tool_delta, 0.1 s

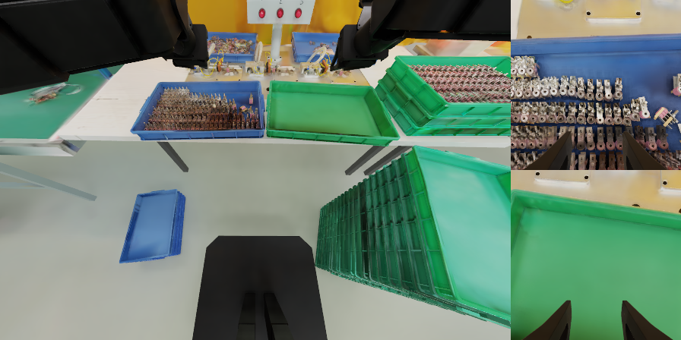R 233 196 443, -4 79 61, 100 1 6, 35. L -157 199 454, 0 77 64, 100 0 0, 35. Base. Camera 379, 0 87 50, 100 0 0

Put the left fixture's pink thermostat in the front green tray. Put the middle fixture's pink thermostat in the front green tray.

R500500500500500500499 L500500500500500500500 B510499499
